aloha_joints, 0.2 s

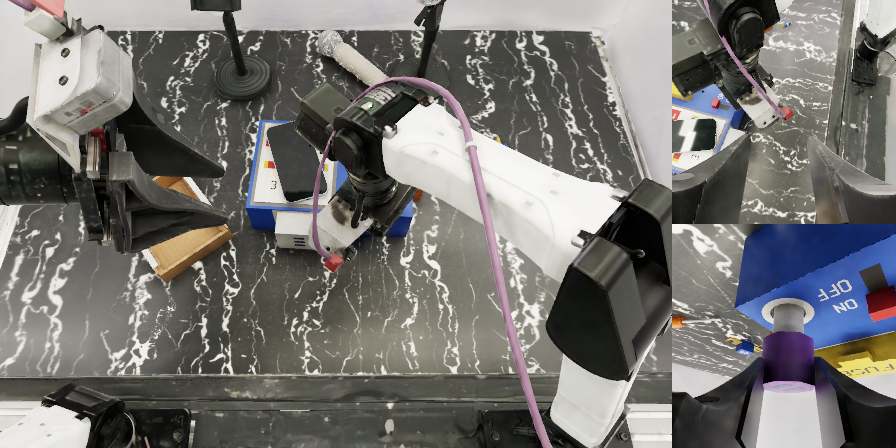R joints 44 114 98 -73 13 -97, 332 -85 129, 18 -15 -97, 63 78 0, 36. L joints -18 63 85 -56 56 27, 186 106 381, 18 -93 -31, -98 -20 3, 42. Camera -2 1 717, 42 0 -91, 0 -100 0
[-0.317, 1.103, 1.488, -0.982, 0.981, 0.467, 0.47, 0.765, 1.987, 1.715, -1.266, 0.226, -1.690, 0.40]

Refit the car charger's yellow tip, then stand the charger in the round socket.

[-0.317, 1.103, 1.488, -0.982, 0.981, 0.467, 0.47, 0.770, 1.986, 1.669, -1.219, 0.232, -1.693, 0.00]
